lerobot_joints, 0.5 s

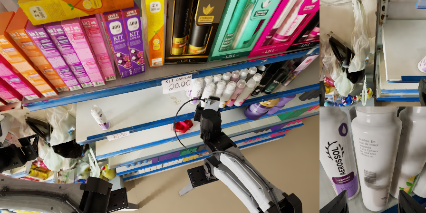R joints 10 34 15 0 33 10, 268 -297 83, 88 -40 -26, -42 -91 0, 52. L joints 70 65 88 -86 51 56, 190 388 253, 83 0 -56, 1 -100 1, 98. Camera -81 18 707, 53 -14 -84, -25 -97 0
{"right_j1.pos": 10.0, "right_j2.pos": 33.7, "right_j3.pos": 15.4, "right_j4.pos": 0.2, "right_j5.pos": 33.4, "right_j6.pos": 10.0, "right_grip.pos": 53, "left_j1.pos": 70.1, "left_j2.pos": 65.3, "left_j3.pos": 88.3, "left_j4.pos": -86.0, "left_j5.pos": 51.0, "left_j6.pos": 55.9, "left_grip.pos": 100}

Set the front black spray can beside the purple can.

{"right_j1.pos": 7.1, "right_j2.pos": 43.5, "right_j3.pos": 17.8, "right_j4.pos": 7.1, "right_j5.pos": 33.4, "right_j6.pos": 10.3, "right_grip.pos": 53, "left_j1.pos": 70.1, "left_j2.pos": 65.3, "left_j3.pos": 88.3, "left_j4.pos": -86.0, "left_j5.pos": 51.0, "left_j6.pos": 55.9, "left_grip.pos": 100}
